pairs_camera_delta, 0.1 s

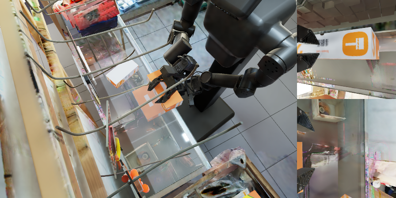R 22 -12 989, -64 57 51, -45 -82 35, 72. L 70 -32 1254, -98 20 10, -16 -37 -92, 17. Camera 956, 0 -40 -92

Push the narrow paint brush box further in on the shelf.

R: position x=+2 y=+0 z=+3 rotation rx=+0.3 ry=+0.2 rz=-0.3 grip=-1 | L: position x=-14 y=+8 z=+0 rotation rx=-0.1 ry=+0.3 rz=+0.0 grip=-1
